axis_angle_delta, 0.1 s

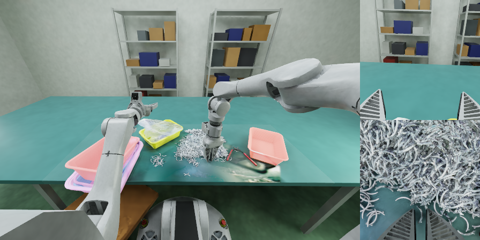R 304 -143 15, 0 0 -100, 33 -94 -1, 17. L 517 232 260, 98 1 -22, 1 -100 0, 118. Base. Camera -238 26 586, 87 0 -50, 0 -100 0

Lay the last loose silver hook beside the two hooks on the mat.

right position: 0.0 0.0 -0.2; gripper: 1.3
left rotation: 0.05 1.00 0.02 0.1; gripper: 11.8
